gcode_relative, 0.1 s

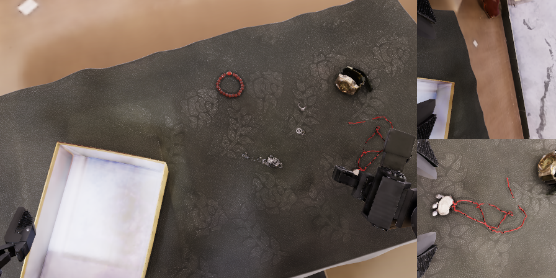R 265 -381 42, 31 -21 -93, -57 -82 0, 76. L 376 334 297, 79 -21 -58, -28 -96 -4, 82. Camera 163 13 1165, 25 -7 -97, -28 -96 0

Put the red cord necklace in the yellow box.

T1 G91 G1 X2.5 Y-1.4 Z-8.5 A0.0 B0.0 C0.0 S58.2
